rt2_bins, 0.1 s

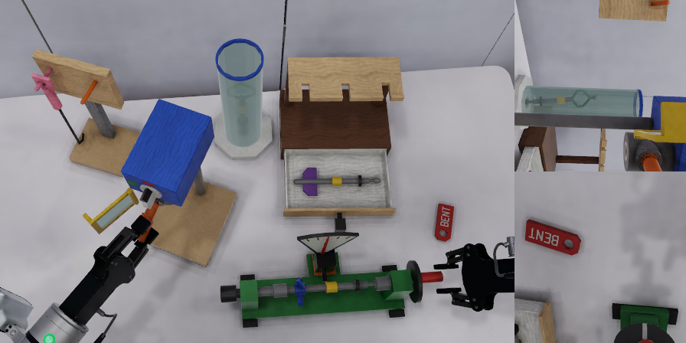R 282 -257 111, 19 49 -85, -98 3 -21, 27. L 362 165 203, 74 -67 3, 4 9 99, 32. Camera 133 33 914, 39 -4 -92, -9 -100 0

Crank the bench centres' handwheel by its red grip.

0 129 130 123 128 128 128 129 128 128 128 128 128 128 154
